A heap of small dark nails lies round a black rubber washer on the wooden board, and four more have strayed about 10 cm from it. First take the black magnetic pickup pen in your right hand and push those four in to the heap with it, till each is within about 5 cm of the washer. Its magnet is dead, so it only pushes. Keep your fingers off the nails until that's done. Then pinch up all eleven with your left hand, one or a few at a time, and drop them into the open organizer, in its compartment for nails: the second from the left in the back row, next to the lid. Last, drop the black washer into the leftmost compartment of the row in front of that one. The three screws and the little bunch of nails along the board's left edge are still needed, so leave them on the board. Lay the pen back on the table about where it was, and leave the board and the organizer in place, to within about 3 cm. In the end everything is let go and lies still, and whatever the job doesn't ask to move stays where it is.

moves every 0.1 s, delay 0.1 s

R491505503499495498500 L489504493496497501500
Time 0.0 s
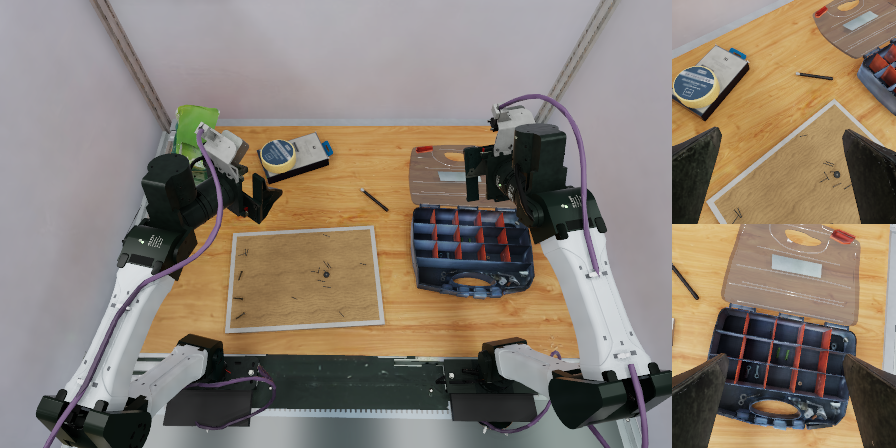C561 R573662369500556583599487509089 L463656364560526576579498439088

R483510506498491495500 L479508485492494502500
R473519511496487495488 L471512483490492503487
R466526516495485495488 L466511484490491504487
R465527520495485497491 L467510488491492504491
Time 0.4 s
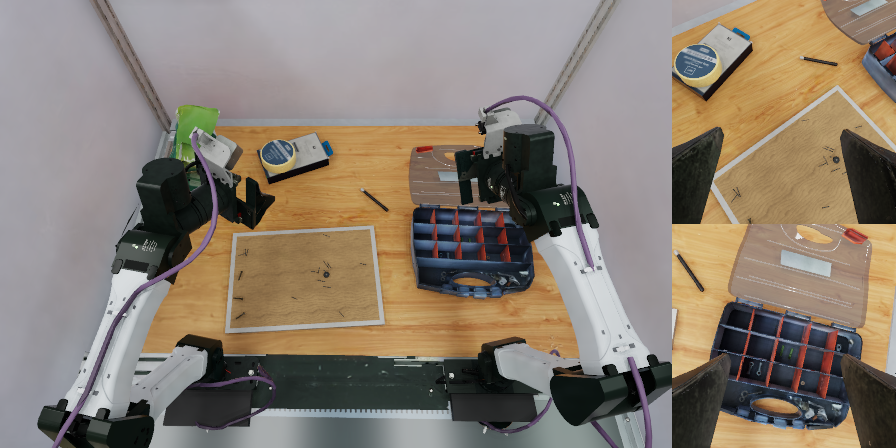C561 R569666370496560580597485517081 L458660361555532577582495444080

R464523525497486497489 L468513490490493505488
R462520527499486498490 L469513491490494504489
R462518529500486498493 L470512491490495504492
R462517530501486498490 L471512491490495504489
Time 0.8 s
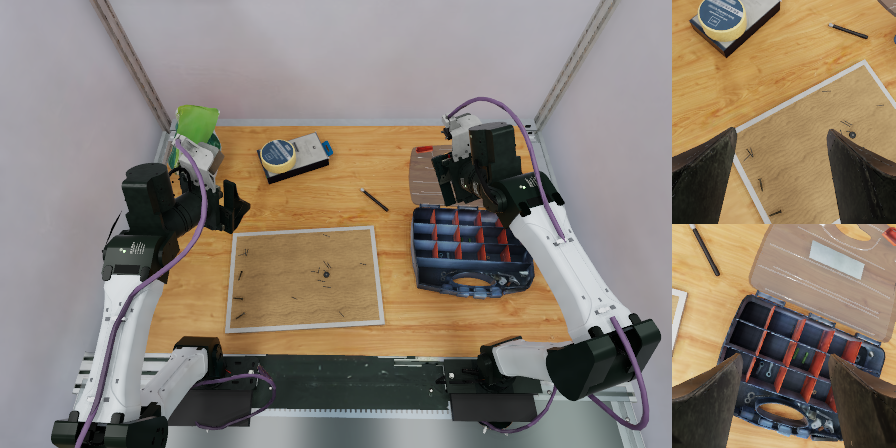C561 R559677375489567573594483531067 L446667359544544578589492455064

R462516530501486498490 L472512491490495504489
R461514531501485498493 L472511490490496504492
R470502525503489499500 L481504492494498503500
R470500526504489500490 L481503492495498503489
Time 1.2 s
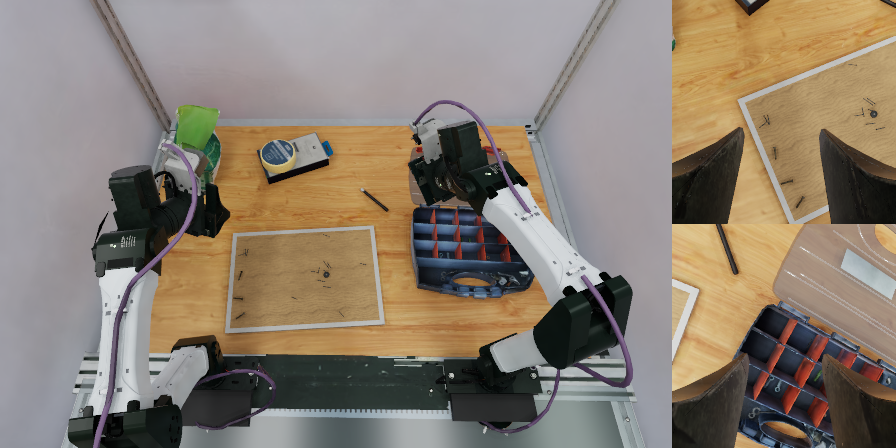C561 R550688381483573566588482543057 L436673357534556576593491465054

R468500526504489500490 L479503492495497504489
R463506529503487500493 L472505492494495505492
R467506524502489500500 L478502494495496504500
R470512519499488498492 L474505493494496505490
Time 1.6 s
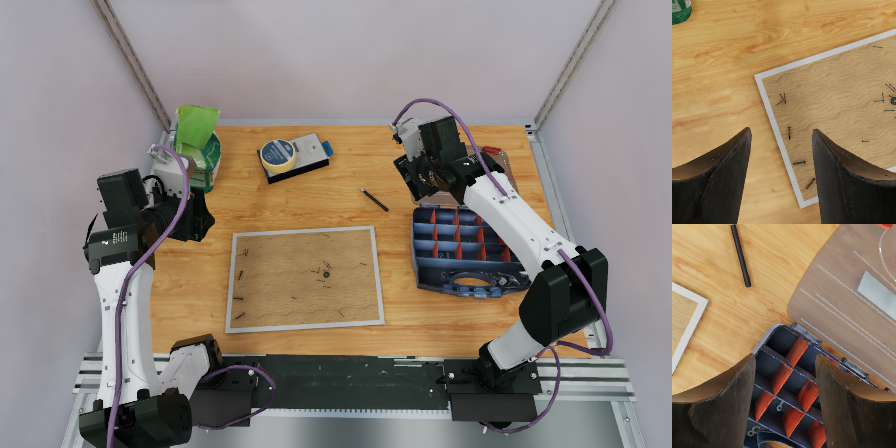C561 R543693387479576562584481551047 L429677355527563573596492472043

R471514515497488497492 L469507492492494506490
R472512515497488498494 L467506492493493506492
R471521511493487496491 L464509491491493506488
R473528507490487495491 L463510490491493507489
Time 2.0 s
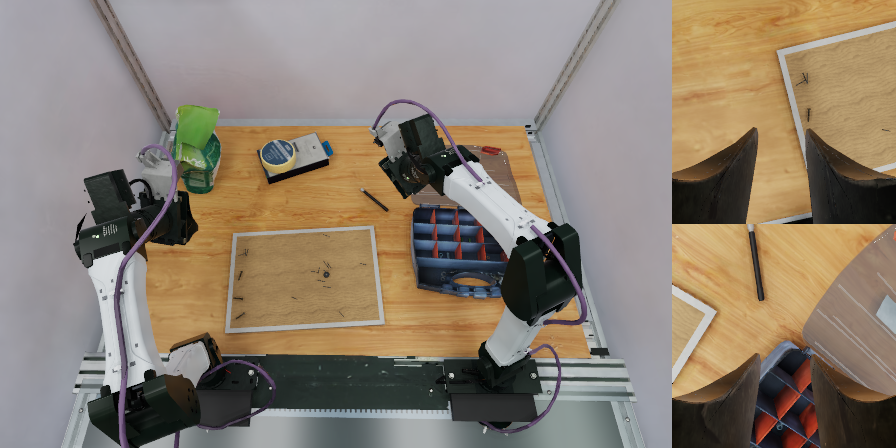C561 R536701391477580556578481560039 L420682353519570569598493480032

R475523506491488495494 L466508491491494506492
R476526509494490497494 L479502500497498505500
R478527511498492499495 L492494509504503504500
R478529517501494501500 L500489516509506504500
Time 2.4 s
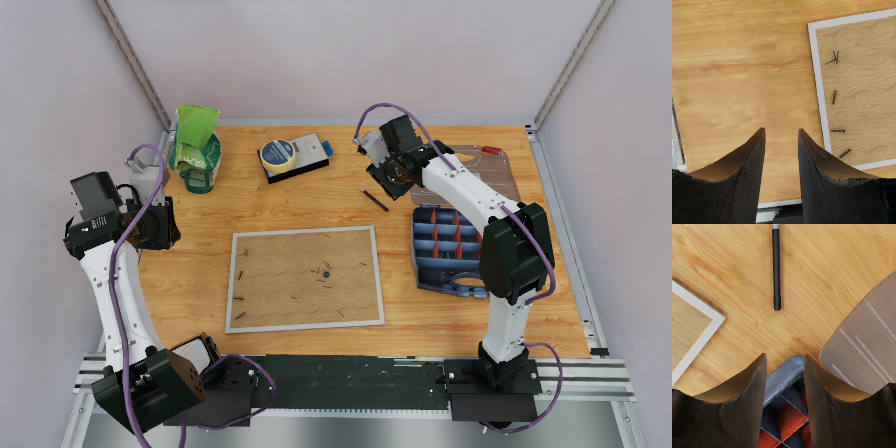C561 R530711393477586546571483568028 L411687351512577563599495487022

R480519517503495502500 L501488516509505503500
R482519516505497503500 L501489513508504502500
R485517514506498503500 L502492509506504501500
R486518512506498504500 L502493507505503500500
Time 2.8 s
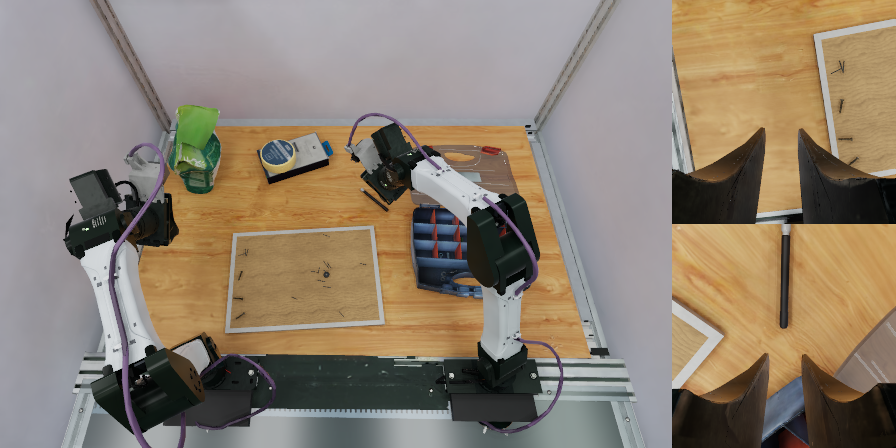C561 R528720396477587544569483570027 L410686354511575566599498486022

R489522509505499503500 L503494506504503500500
R490522507504499502500 L503494505504503500500
R490517507504499502500 L504494505503503500500
R490511508504499502500 L504495504503503500500
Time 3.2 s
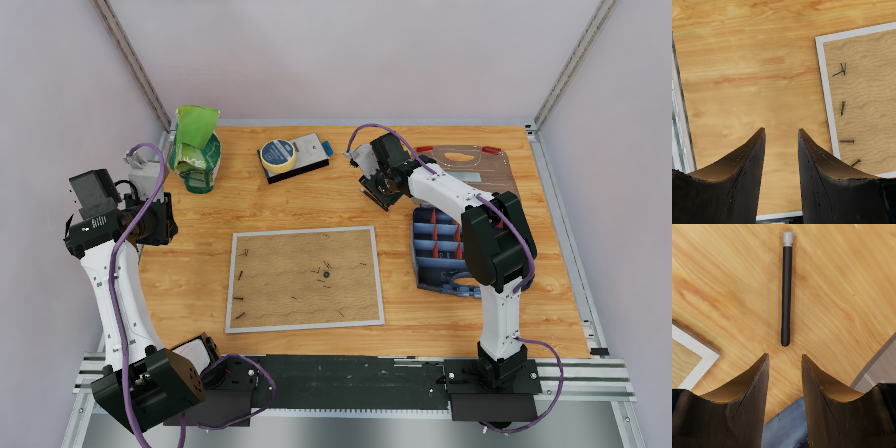C561 R527726398476585546569482570027 L410685354510574566599499486022

R494506508504500502500 L504495504503503500500
R498503508503501501500 L503495504503503500500
R501503507 L502495504503503500500
R504502508501502501500 L503495504503503500500
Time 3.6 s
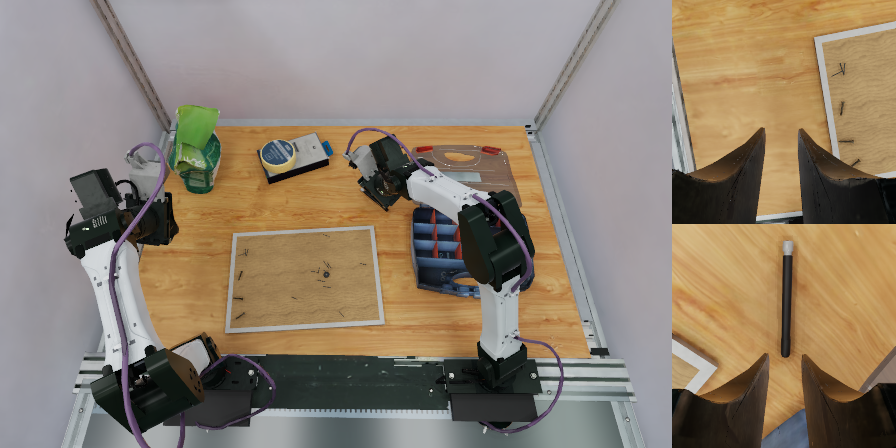C561 R526728399475584548569481569027 L410685354511574566599499485022

R505502507 L503495504503503500500
R502502506 L503495504503503500500
R502501506 L502495504503503500500
R501501506 L502495504503503500500
R501501505 L503495504503503499500
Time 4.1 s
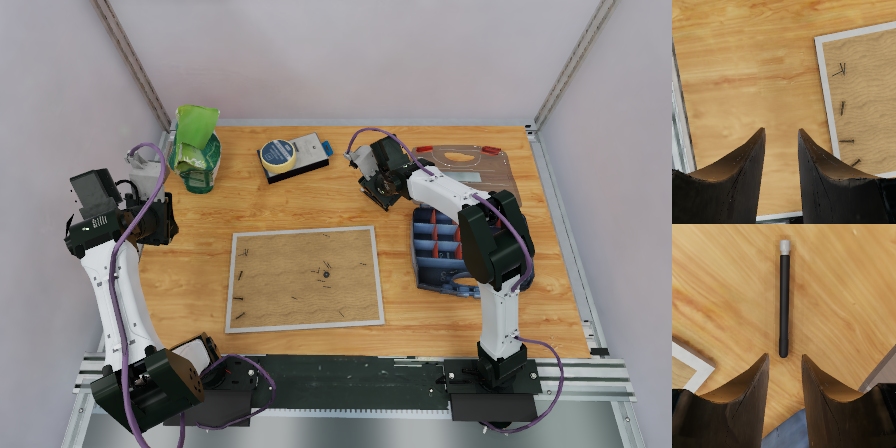C561 R526728399475584548570481569027 L410685354511574566599499485022

R501501505 L503495504503502499500
R501501505 L503495504503502499500
R501501505 L503495504503502499500
R500501505 L503495504503502499500
R500501505 L503495504503502499500
R499501504 L503495504503502499500
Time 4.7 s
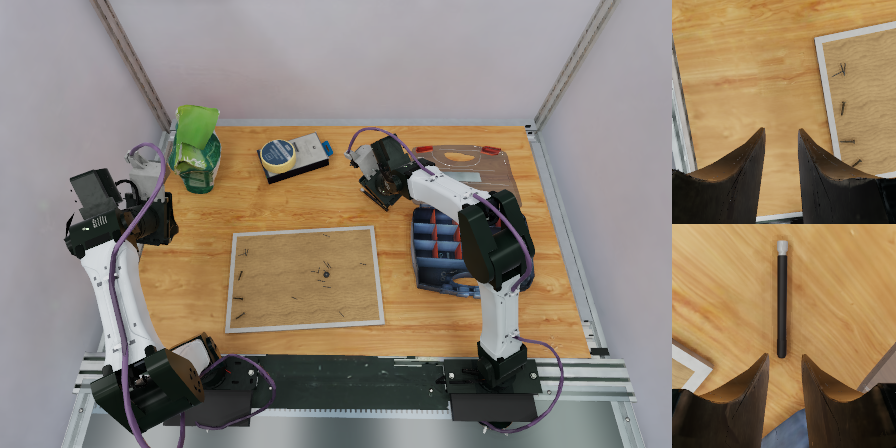C561 R527729400475584548570481569027 L410685354511574566599499485022

R499500503 L503495504503502499500
R499499503 L503495503503502499500
R499498503 L503495503503502499500
R499498502 L502496502
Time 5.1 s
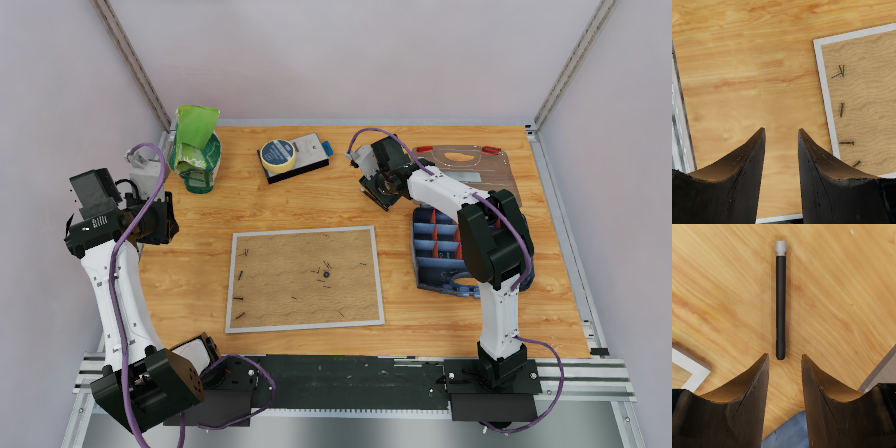C561 R527729400475584548570481569027 L411685355512573567599499484022

R499499502 L501497502
R499499502 L501497501
R499498502 L501497501
R499499502 L502498501
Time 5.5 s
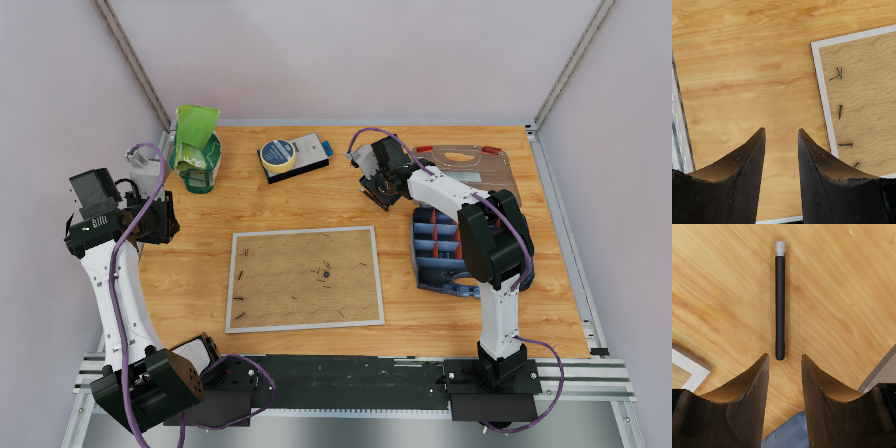C561 R527729400475584548570481569027 L411685355513572568599498483022

R499499502 L502498501
R499499502 L501498501
R499499502 L501498500
R499499502 L501498500
R499499502 L501498500
R498498501 L501498500
R498498501 L501498500
R498498501 L502498500
R498498501 L502498501
R498502501 L501498500
R499507501501499500500 L501498500
R499512501 L500498500
R500516499500498500500 L501498500
R501520497499497499500 L501498500
R502522496499496499500 L501498500
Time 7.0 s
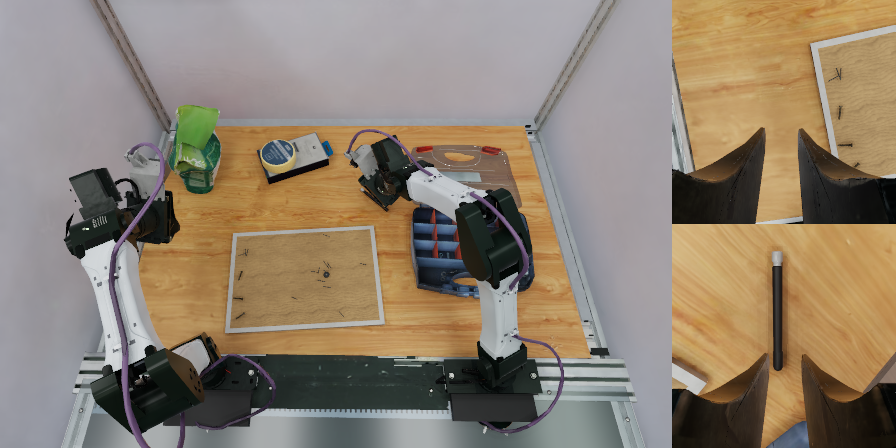C561 R526731402474583550570481568027 L411685355513572568599498483022

R503516497499499499500 L501498500
R505511497499502499500 L501498500
R504509498
R504511498
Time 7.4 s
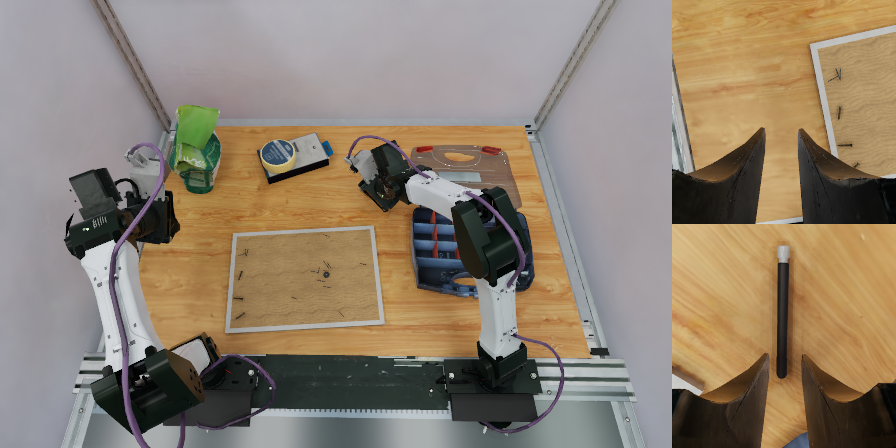C561 R526735401474583549570481569027 L411684355513572568598498483022

R504515497
R505518495
R505516495
R505515496
